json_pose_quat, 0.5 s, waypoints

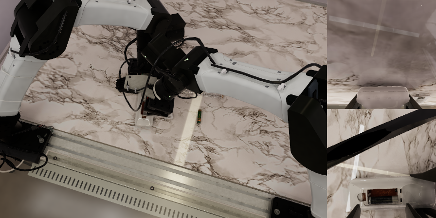R 177 69 51, -10 44 -89, 98 18 -2, 56. L 232 92 14, -44 -11 -89, 23 -97 0, 51. Camera -101 -39 701, 39 9 -92, 28 -96 2
{"right": {"position": [0.177, 0.069, 0.051], "rotation": [0.183, -0.625, -0.746, -0.138], "gripper": 0.056}, "left": {"position": [0.232, 0.092, 0.014], "rotation": [0.028, 0.966, 0.112, -0.233], "gripper": 0.051}}

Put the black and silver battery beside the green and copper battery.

{"right": {"position": [0.177, 0.069, 0.035], "rotation": [0.187, -0.615, -0.753, -0.136], "gripper": 0.057}, "left": {"position": [0.232, 0.093, 0.010], "rotation": [0.019, 0.968, 0.105, -0.226], "gripper": 0.030}}
